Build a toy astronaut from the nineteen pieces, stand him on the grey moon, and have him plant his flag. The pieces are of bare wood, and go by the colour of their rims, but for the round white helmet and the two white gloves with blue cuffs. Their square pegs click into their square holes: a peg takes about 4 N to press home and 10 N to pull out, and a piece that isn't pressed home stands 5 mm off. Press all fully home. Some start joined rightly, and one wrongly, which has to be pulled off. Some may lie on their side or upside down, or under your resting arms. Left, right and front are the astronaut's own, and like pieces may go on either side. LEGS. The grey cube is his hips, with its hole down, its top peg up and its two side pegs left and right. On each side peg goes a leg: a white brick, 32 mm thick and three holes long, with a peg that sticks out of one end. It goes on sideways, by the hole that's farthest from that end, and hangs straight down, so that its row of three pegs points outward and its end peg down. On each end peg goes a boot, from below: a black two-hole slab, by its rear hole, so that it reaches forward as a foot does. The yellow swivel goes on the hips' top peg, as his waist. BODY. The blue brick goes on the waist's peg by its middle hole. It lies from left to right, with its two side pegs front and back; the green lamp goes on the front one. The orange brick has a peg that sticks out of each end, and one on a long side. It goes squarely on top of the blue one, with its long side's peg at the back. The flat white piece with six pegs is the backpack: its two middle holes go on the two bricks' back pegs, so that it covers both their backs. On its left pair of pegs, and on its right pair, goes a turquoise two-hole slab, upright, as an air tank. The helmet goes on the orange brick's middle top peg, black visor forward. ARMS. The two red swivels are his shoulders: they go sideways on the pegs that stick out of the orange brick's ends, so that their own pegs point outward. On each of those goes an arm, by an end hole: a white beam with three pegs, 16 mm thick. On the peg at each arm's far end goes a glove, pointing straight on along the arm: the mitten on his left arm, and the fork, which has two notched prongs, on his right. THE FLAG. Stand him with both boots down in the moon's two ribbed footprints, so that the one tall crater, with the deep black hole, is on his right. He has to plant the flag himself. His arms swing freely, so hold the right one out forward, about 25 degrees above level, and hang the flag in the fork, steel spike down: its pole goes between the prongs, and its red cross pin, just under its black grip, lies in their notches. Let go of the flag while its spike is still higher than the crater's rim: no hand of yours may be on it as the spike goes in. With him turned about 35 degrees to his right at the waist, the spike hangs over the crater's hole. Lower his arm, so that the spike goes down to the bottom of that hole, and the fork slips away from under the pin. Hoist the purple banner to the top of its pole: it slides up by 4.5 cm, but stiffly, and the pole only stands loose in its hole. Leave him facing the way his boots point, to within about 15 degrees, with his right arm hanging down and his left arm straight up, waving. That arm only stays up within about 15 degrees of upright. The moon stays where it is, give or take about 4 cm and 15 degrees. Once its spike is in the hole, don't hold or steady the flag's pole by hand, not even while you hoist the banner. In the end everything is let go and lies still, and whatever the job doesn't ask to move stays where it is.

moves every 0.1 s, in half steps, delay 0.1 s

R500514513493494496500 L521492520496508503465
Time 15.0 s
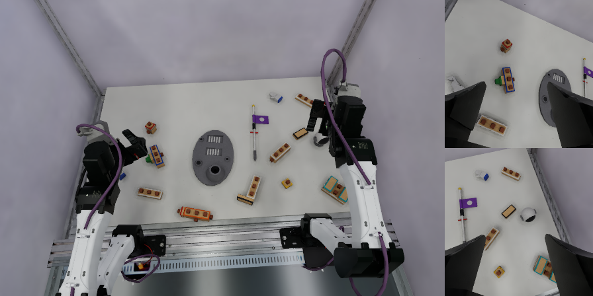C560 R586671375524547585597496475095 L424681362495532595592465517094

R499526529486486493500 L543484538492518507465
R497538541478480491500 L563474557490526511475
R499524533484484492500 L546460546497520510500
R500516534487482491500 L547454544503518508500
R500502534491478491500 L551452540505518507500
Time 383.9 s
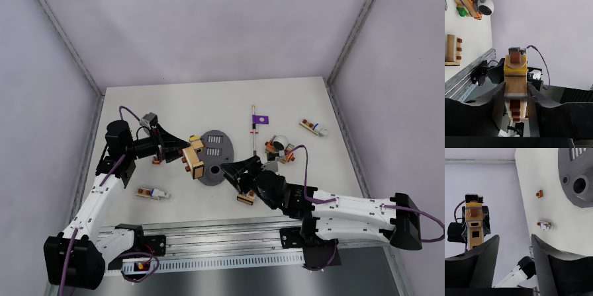C560 R502689342443528577525595484052 L473672353592513537511401508031

R553584485490494450500
R559586481487492446500
R565588479486490443500
R554574483487492451500
R558570480485492450500
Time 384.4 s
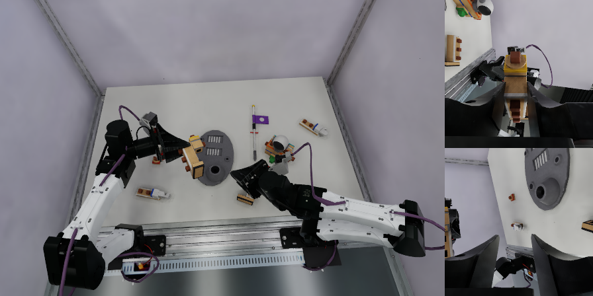C560 R513700340451546574547585479052 L473671353592513537511401507031

R560570479485490447500
R564566481480490442500
R566558482480488442500
R554546487478488443500
R545536492475486444500
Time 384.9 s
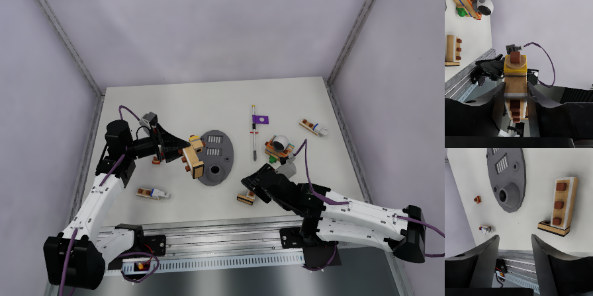C560 R523711338464563569568568473052 L473671353592513537511401507031

R537536494470486444500
R532534494469486448500
R526532498465486450500
R521530504463486454500
R515528510461486457500
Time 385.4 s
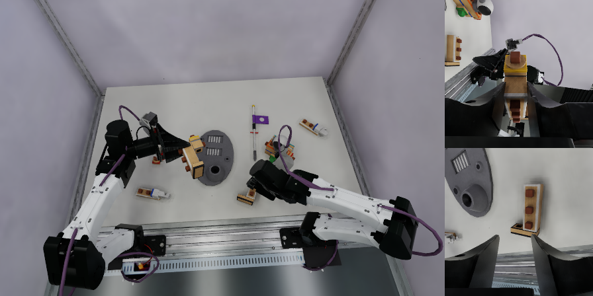C560 R529719340484582556585540465052 L473671353592513537511401507031

R514528512460486459500
R512520504468488470500
R511516501470488475500
R512512499473490479500
R510512503472492481500
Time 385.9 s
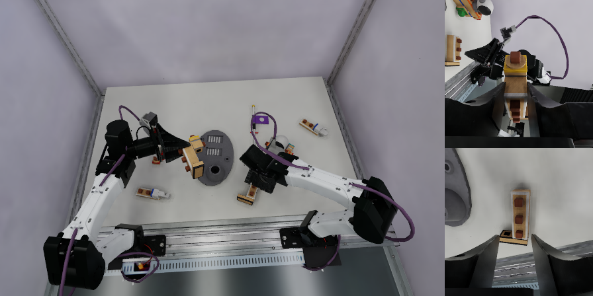C560 R530724343499592540591517462052 L473671353592513537511401507031

R507508499477492484500
R508506497480494487500
R507504499481494488500
R507504504481496488500
R506508505480496487500
